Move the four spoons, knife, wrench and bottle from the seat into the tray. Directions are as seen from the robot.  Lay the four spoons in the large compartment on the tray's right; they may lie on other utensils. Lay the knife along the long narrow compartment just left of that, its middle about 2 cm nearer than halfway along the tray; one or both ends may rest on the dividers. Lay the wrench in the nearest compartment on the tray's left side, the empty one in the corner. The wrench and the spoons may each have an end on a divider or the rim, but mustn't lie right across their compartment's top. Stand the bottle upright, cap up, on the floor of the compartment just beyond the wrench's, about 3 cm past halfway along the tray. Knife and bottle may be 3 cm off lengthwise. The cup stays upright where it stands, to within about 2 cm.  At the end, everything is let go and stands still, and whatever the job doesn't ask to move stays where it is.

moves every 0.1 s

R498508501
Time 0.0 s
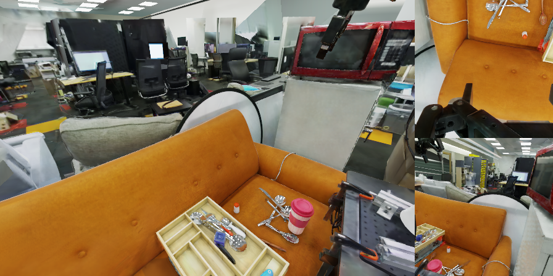C530 R588514394493596527434516427087e680463294

R495515501
R488537503498500499500
R482555505497500499500
R475575506495500499500
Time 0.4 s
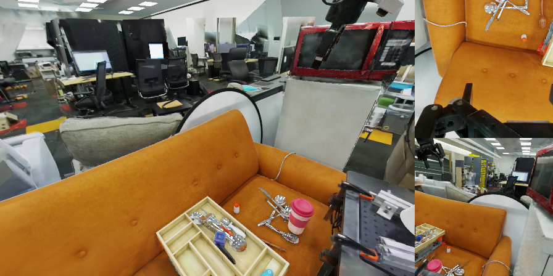C530 R586523395494596526435516426087e677462297

R471587506494500499500
R468592506492500498500
R468593506491500498500
R467592507490501498500
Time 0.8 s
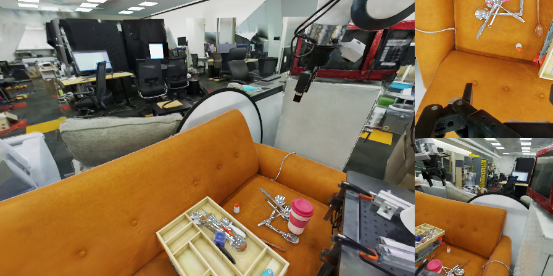C530 R579547397496598520436513424087e669458305

R467592508490501498500
R467592509490502498494
R466593509490502498494
R465593510490502498489
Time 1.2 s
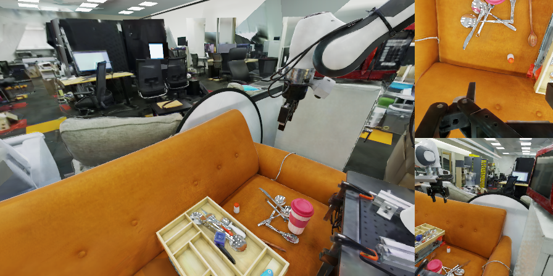C530 R571578397500600509437507423080e648456322

R464592513491502498494
R463592515491502498489
R462593516492501498494
R462594516493501499488
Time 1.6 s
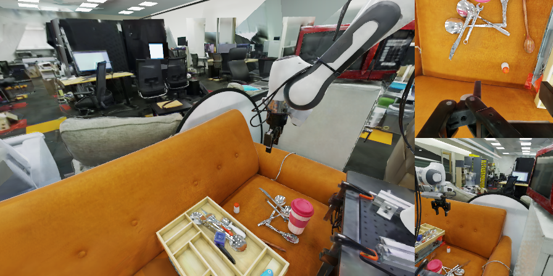C530 R564601399502600502435503424069e630461337

R461595515494500499494
R461596514496500500490
R460596514497500501495
R460596514498501501494
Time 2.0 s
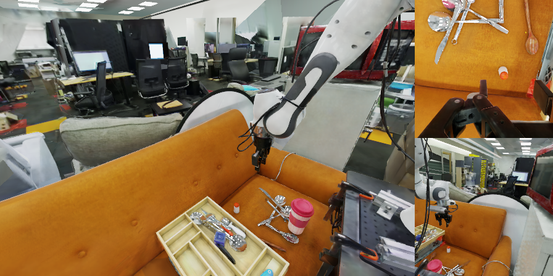C530 R555632402504600497434500425057e609479353

R460596514
R460597514
R459598514
R459598513500503502500
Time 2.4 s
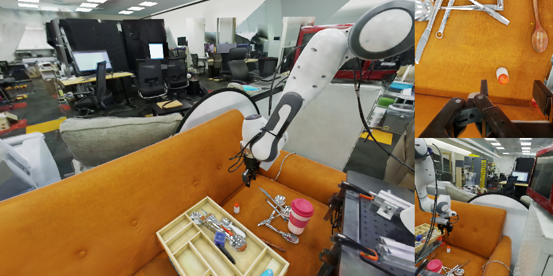C530 R548655404505600496435500424056e597498362

R459599514501504502500
R461594514501504502500
R463589513501503502500
R468570512501503502500
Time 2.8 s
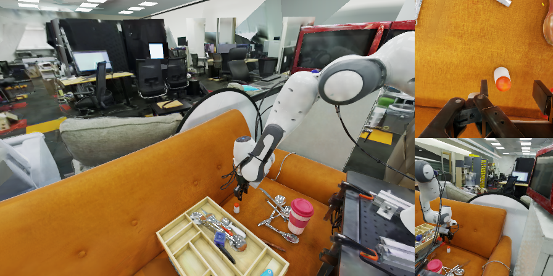C530 R539685406505600496434500425056e589526366

R474553511501502502500
R481531509
R486514507
R490504505
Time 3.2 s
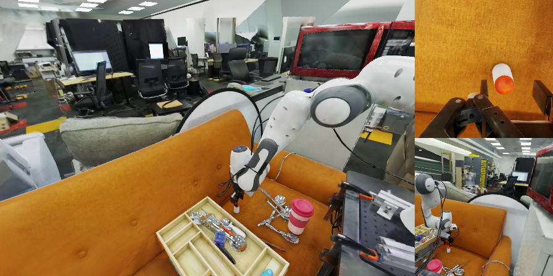C530 R535695407503600497434500425056e588539366

R493499503
R495499501499503499500
R497499500498503499500
R498500499
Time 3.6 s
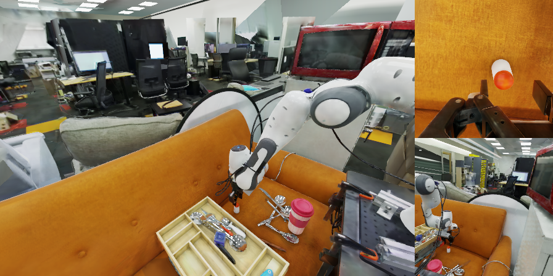C530 R534695408503600497433499426056e588540366

hold
hold
hold
hold
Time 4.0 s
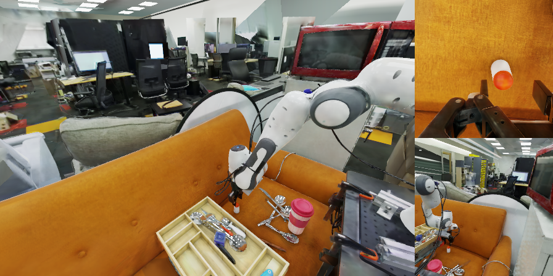C530 R534695408503600496432499426056e588541366

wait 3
R499505502
R499511503
R499524504
R499536505
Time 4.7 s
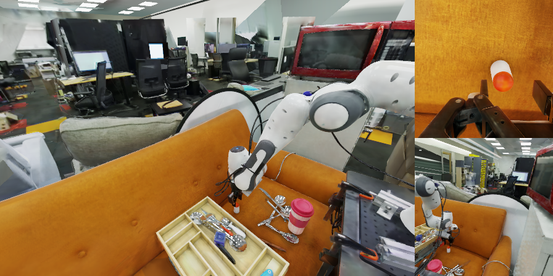C530 R533697408503600496432499426056e588542366

R500538505
R500537505
R499529505
R498521506
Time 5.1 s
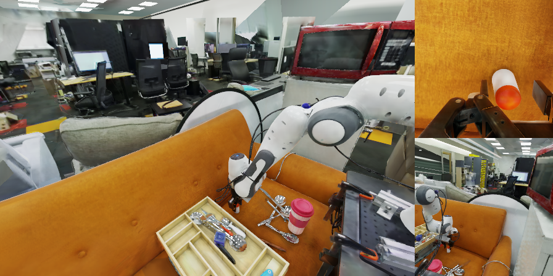C530 R534707407504600495432499426056e590553365

R498513506
R498508506
R499505505501499500460
R500503505501499500460
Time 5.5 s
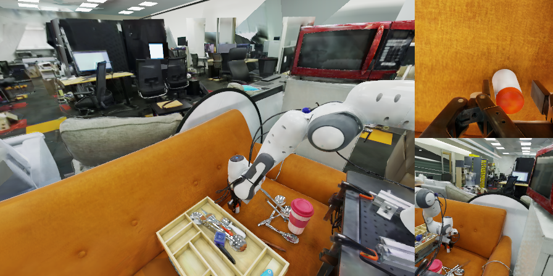C530 R533710408503600496432499426047e590557365

R501502504501499500460
R501501504500499500460
R502501503500499500469
R502501503500499500471
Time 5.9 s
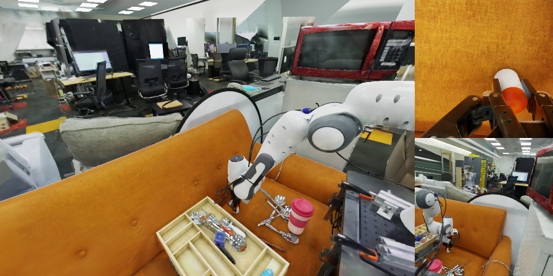C530 R533710408503600496432499426029e591558365

R502501503500499500471
R502501503500499500471
R502501502
R502501502
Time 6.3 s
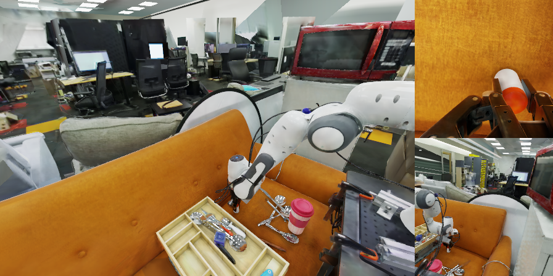C530 R533711409503600496432499427029e591558365

hold
hold
R501498500
R501496499
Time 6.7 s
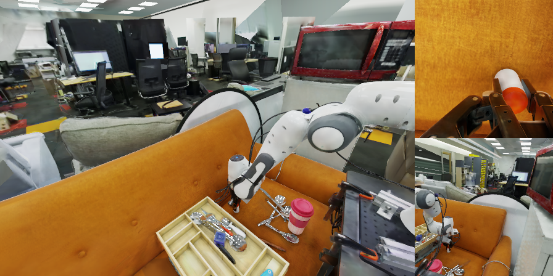C530 R533711409503600496432499426029e591558365

R500488499
R500481500
R500471500
R500461499
R501457498
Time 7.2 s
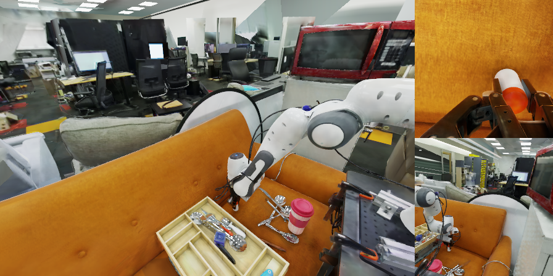C530 R532707411502600496433499426029e590555365

R503456496
R505462494
R507468493
R507474492
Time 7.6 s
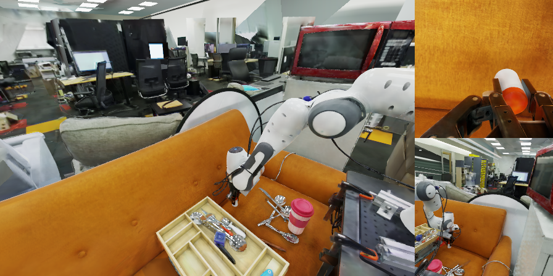C530 R531700411502600496433499426029e589548366

R507479492
R507483493
R506486493
R505487494
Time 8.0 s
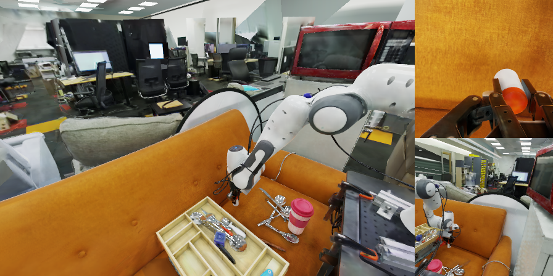C530 R532698411503600496433499426029e589545366

R504487495
R503487495
R503489495
R506493493
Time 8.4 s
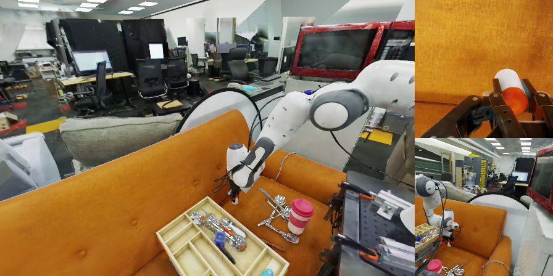C530 R531694411502600497433499426029e589542367

R508499492
R507504493
R505506496
R502505499
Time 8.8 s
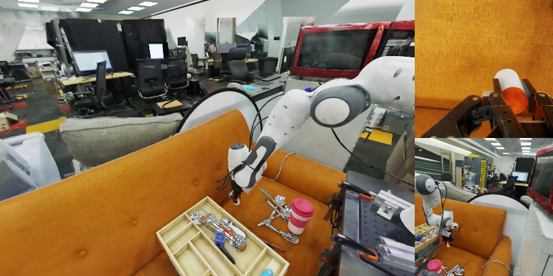C530 R533694409503600496433499426029e589540367

R499503501
R497502502
R497502503
R497502503
R497502503
R497502502
R497502502
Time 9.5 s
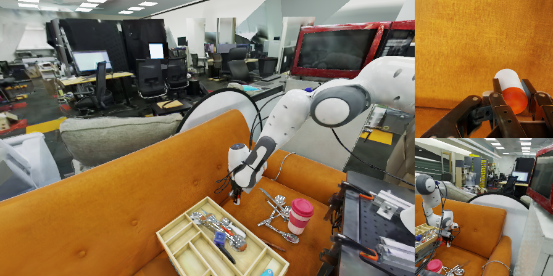C530 R533694409503600496433499426029e589540367

R498503501
R499503500
R500503500
R500503500
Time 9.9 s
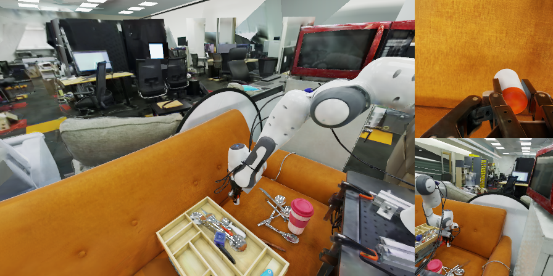C530 R533694410503600496433499426029e589540367

hold
hold
hold
hold
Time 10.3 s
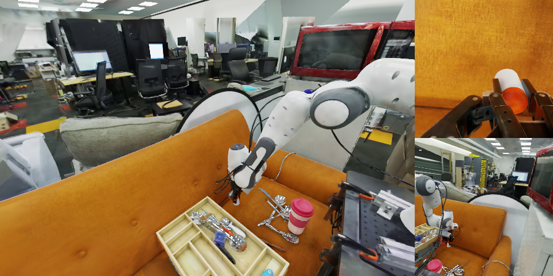C530 R532695410503600496433499426029e589540367

hold
R501499499
R501499499
R501492499
R500484499500499499490
R496463493500495500490
R492443488500492500490
R485425473499487500490
R482414461499483499490
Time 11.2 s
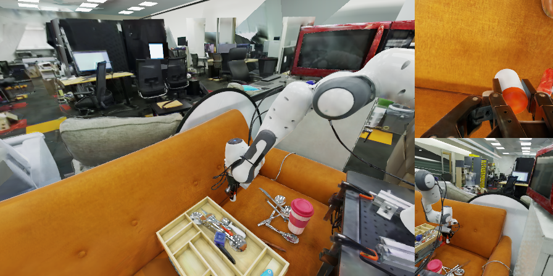C530 R526683408500600497439498421029e588532366

R479413448499479499490
R478417439499477498490
R477426432499475498490
R477434430499474498490
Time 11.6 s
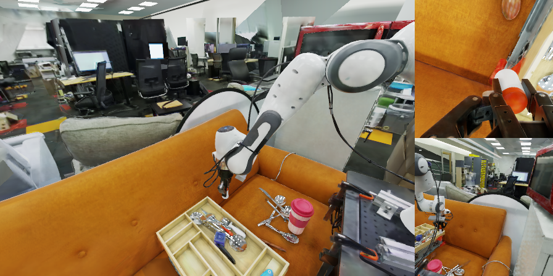C530 R513661393500600496459496409029e587515359

R474443429499474499490
R472449429500473499490
R470457429500473500490
R467463428500473500490
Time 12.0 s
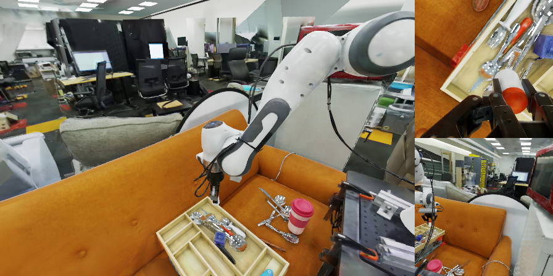C530 R501647371501600495485495401029e586506350

R465473427500474500490
R461481427500475499490
R457496427500476499490
R454510428500478500490
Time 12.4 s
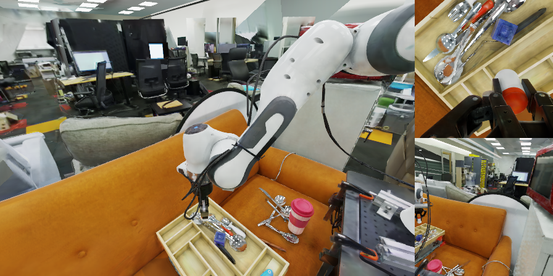C530 R489641348502600494510494401029e582506342

R457536435499481500490
R461558442499483500490
R471578459500488500490
R478589473500493501490
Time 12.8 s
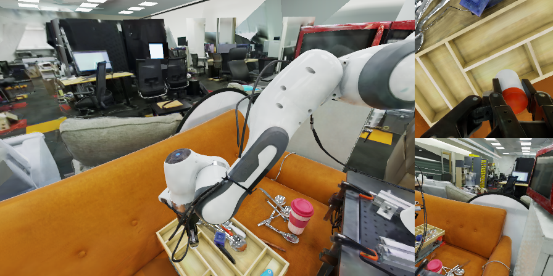C530 R481654330504600493525492403029e576521335

R485582486500496501490
R488570495
R488549499502498502490
R487533499502498503490
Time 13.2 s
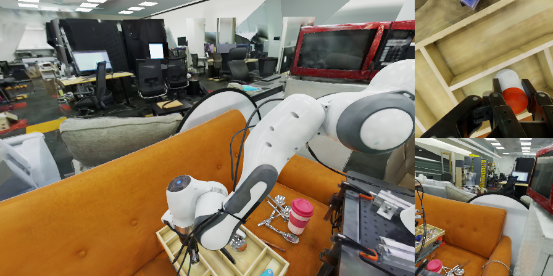C530 R480674329505600492526491404029e574539333

R488520497502498503490
R490513496502498502490
R492509495502498502490
R494508495502498501490
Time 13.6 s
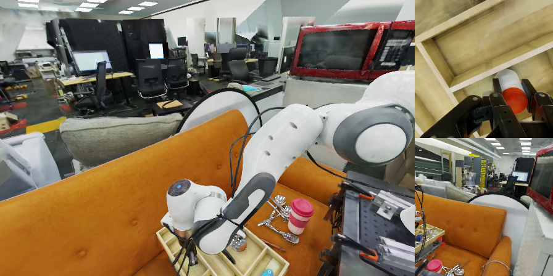C530 R478677329504600492526491404029e574545332

R496506495502498501490
R497505495502498500490
R498504495502498500519
R499504495502498500519
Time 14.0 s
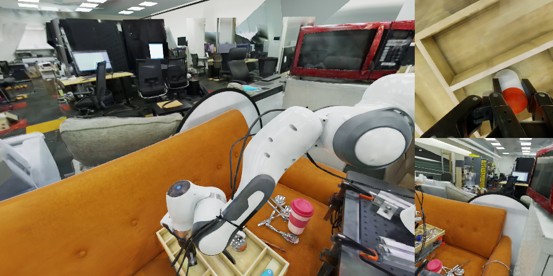C530 R478678329503600492526491404033e574546332

R499503495502498500519
R500503496502498500511
R500502497
hold
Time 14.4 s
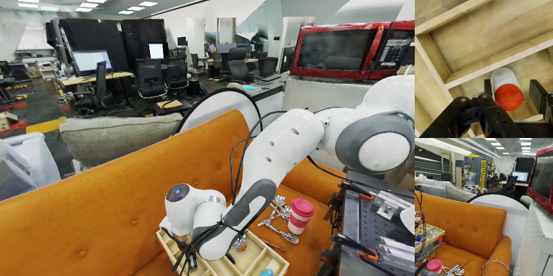C530 R478679327503600494528493404048e574547330

hold
hold
hold
hold
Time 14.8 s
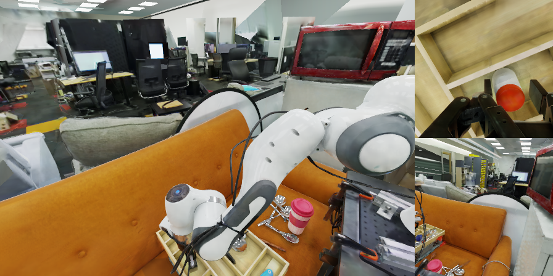C530 R478679328503600495528494404048e574547330

hold
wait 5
R500493500
R500485500
R501465500
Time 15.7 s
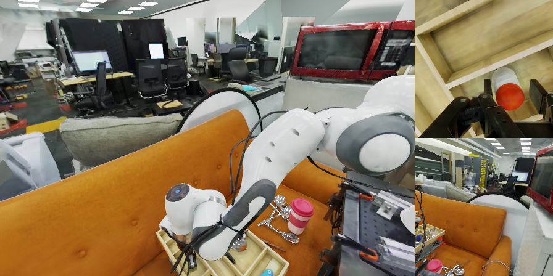C530 R477678328503600494527494404048e574545330

R502445500500501500500
R520433510501506498500
R539428519502510495500
R565441534503515493500
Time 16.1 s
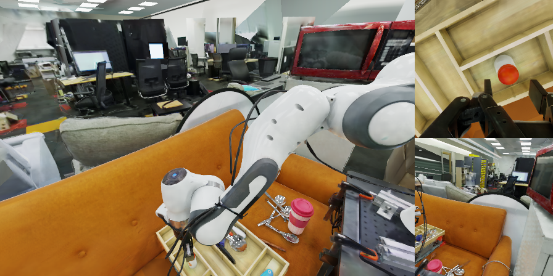C530 R477663331503600495524494403048e574532332

R584456545504519491500
R597475551505523490500
R603487550506525490500
R602497547505526489492
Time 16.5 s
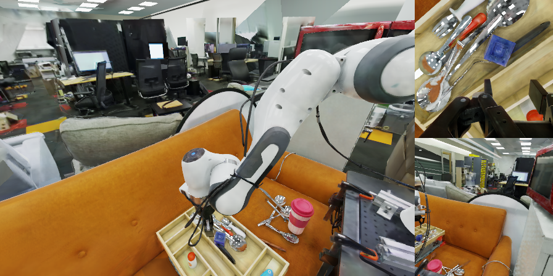C530 R499658348512599497503497400047e578514339

R599502543505527489492
R594507540504528489491
R589511539504528490500
R586517537503528490494
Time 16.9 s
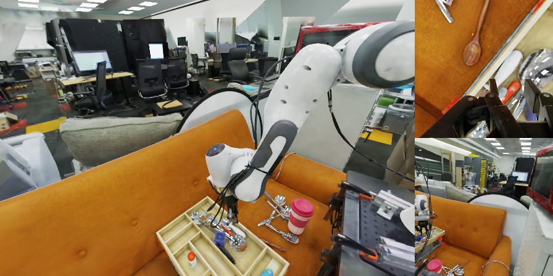C530 R526663363524597496478501403036e582509344

R583522536503527490500
R580529533502526491500
R576536531502524492500
R572548526501522493500
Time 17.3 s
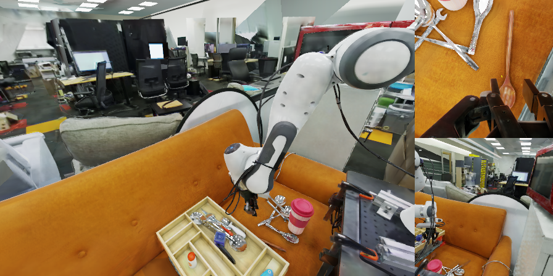C530 R551672375533594490456506410033e584512352

R569556523501520493500
R559562514501515495500
R549564508501511497500
R530554502501507499500
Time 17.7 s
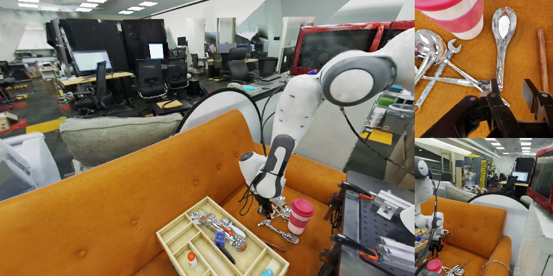C530 R569687380537592485445508417033e585521359

R516542499502505500500
R504525499502504500500
R497512500502503501500
R494504501502503501500
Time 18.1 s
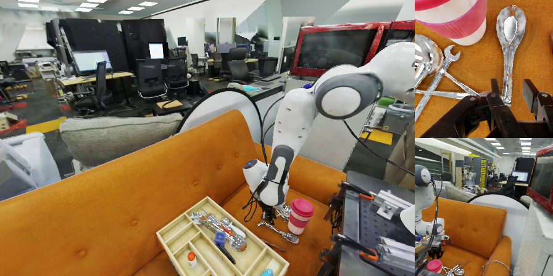C530 R574697379537591484444508418033e585530361

R494500501502503501500
R496500500502502500500
R497500499
R498500498
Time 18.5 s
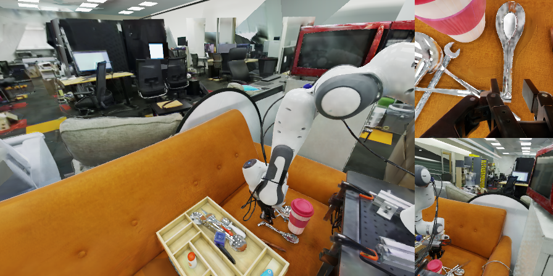C530 R573697380537592484442509419033e585530361

R499500498
R499500498
hold
hold
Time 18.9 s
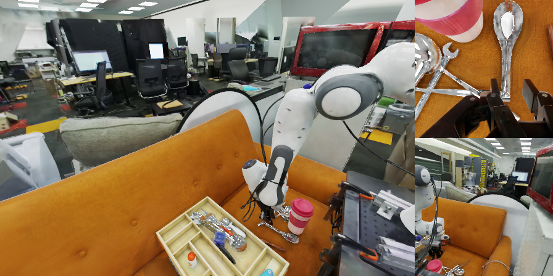C530 R573697379537592484442509419033e585530361

hold
hold
hold
hold
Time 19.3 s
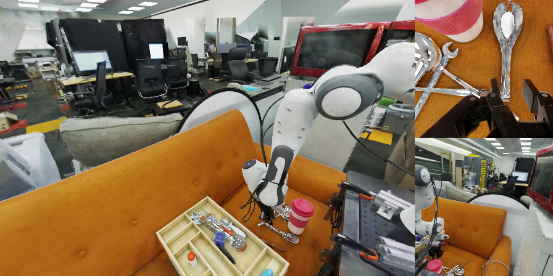C530 R573697379537592485442510419033e585530361

R504507498
R506515495
R511526492
R513535491500499501500
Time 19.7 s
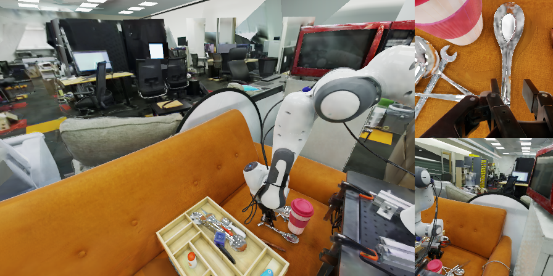C530 R574700378537592485442510419033e585532361

R511534493
R507530496
R503521500
R499514502
